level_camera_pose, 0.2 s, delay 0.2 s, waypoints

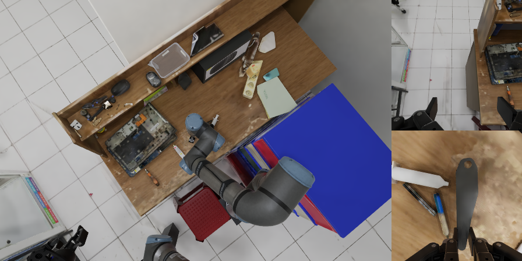R -3 1296 199, 0 100 0, -27 0 -96, 19. L -455 925 -236, -26 88 40, 81 -3 59, 87. Camera 1345, 0 99 16, 100 0 0
R499824300500600500473500404019 L386731191474588540581497559087

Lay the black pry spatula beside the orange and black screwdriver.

R497824299500600500472500404000
